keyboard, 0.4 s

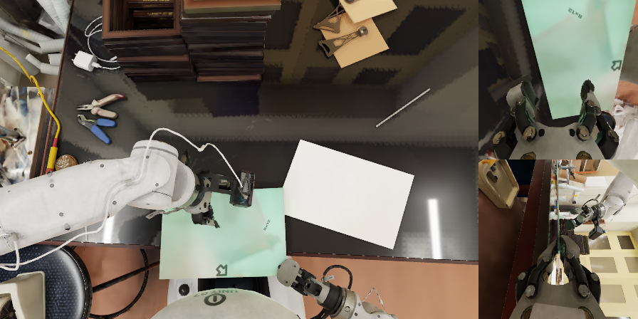R 102 749 -117, -87 0 49, 0 -100 0, 3. L -49 703 34, 38 91 -14, -9 -11 -99, 85. Camera 775, 0 98 19, 100 0 0

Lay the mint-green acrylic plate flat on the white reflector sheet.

R> d49 s2 e4 x3 L> d9 s3 l1 z34
